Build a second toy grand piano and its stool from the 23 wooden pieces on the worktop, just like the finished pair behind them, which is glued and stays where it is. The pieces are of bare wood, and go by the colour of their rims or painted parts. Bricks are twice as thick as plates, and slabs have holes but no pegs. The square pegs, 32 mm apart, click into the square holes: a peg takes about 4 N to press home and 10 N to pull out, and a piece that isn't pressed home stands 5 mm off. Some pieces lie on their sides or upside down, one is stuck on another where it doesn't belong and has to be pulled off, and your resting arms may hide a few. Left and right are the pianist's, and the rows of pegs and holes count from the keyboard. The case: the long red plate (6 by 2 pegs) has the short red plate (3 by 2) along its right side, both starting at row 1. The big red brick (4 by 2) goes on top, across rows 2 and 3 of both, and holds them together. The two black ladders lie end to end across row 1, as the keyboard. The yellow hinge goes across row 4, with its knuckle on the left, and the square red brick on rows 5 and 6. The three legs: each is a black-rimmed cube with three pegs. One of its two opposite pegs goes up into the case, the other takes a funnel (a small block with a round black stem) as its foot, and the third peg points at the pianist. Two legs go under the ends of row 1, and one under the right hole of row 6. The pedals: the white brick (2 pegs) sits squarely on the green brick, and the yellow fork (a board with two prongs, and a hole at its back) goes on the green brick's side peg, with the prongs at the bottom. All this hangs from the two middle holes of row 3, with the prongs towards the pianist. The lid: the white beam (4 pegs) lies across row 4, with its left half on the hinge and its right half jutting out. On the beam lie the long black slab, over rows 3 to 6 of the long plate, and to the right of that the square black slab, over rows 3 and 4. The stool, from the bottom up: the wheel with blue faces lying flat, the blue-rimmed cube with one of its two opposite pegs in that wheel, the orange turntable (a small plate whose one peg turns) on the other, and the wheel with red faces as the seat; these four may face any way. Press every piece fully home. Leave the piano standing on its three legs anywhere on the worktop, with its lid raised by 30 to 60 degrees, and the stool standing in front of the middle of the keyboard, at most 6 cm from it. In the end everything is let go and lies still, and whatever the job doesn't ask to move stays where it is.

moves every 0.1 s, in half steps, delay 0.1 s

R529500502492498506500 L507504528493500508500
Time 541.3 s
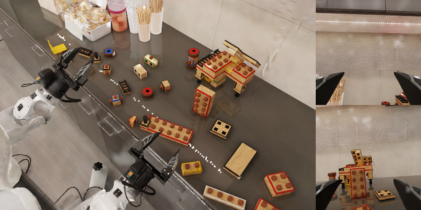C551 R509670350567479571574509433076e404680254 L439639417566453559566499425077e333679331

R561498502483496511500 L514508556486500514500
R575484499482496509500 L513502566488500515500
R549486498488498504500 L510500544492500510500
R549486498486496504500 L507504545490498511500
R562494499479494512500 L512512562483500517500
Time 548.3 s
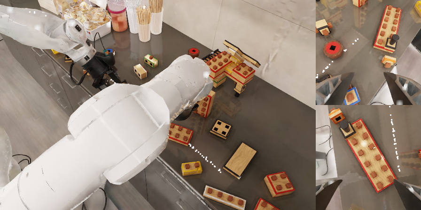C551 R512677371489598518580498560076e486576297 L467677405557580484485491401045e353601418

R486524521501476504500 L526528462503518491500
R487526525501470503500 L537530456505522485500
R489524519499478502500 L525528458501520490500
R490520518501480503500 L522524467501514492500
R492520516501478503500 L524522473503512491500
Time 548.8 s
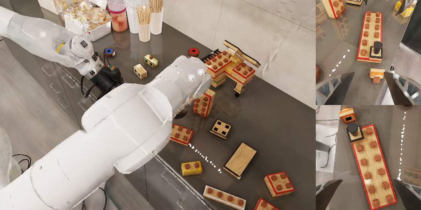C551 R508683376483598515564500576076e487583304 L475683394562574475468496406045e360603419

R490520516499482502500 L521520471503514492500
R493516514501486503500 L516516478503510492500
R495510509502490501500 L508510488501506496500e508516503
R495510507500490500500 L502506494e501514503
R492512510501488503500
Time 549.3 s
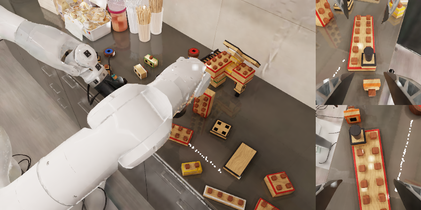C551 R507686379480597513553500585076e488587308 L479687389564571471459500409045e365606420

R494514511501488503500
R495512509500488500500
R494510511502488501500
R494512511501490503500
R495510507499492502500
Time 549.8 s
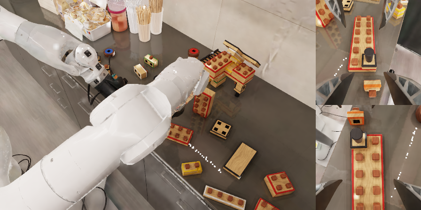C551 R505689381477597511543500590076e487590311 L479687389564571471459500409045e365607420

R496506505
hold
hold
hold
R495520502 L510516495
R492536504 L518530491
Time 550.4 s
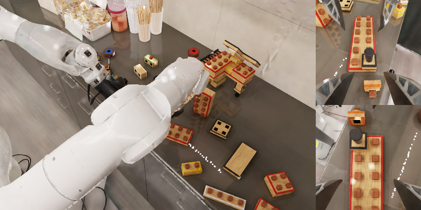C551 R504690382476597510541500591076e487592312 L479688389565571471459500409045e366607420

R491540501 L519530490
R496528501 L515520495
R498522499 L512516496
R500520500 L510516495
R500520500 L510514495
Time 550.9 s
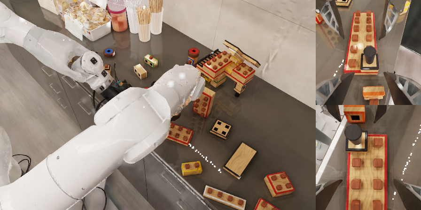C551 R503698383476597510540500591076e488596314 L483694387564571471459499409045e371609420

R500516500 L510512495
R500516500 L508510496
R500516500 L508510496
R500516500 L508510496
R500508500501500498460 L505506498500500500460
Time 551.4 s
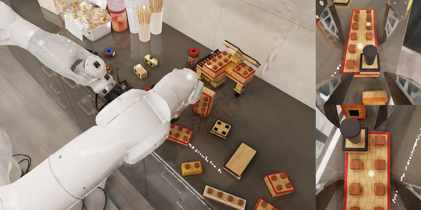C551 R502702383476597510540500591076e488598315 L485697386564571471459499409045e374611420

R502504501501500498460 L503500499500500500460
R501500498500500500460 L503498499500500500470
R501500498500500500460 L503498499501500498470
R501500498500500500460 L503498499501500498470
R500500500
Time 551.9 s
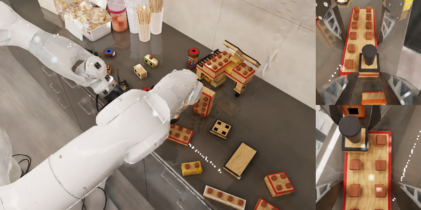C551 R502702383477597511540500592063e488598315 L485698386564571471459500409030e374611419

R500500500
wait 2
R500502500 L503496499
R502502501 L503494499
R503502499 L503492497
L503490497499500497490
R503504499 L505488498
R503504497499502497490 L506484496
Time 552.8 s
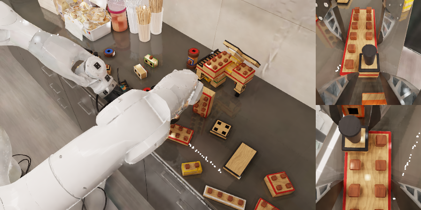C551 R502702383476597511540500592063e488598315 L485697386565571472460500408030e374611419

R503504497 L506482496
R503506497 L506478496498500495490
R503506497 L506476496
R503508497 L506474494
R504508495 L506472494498502499490
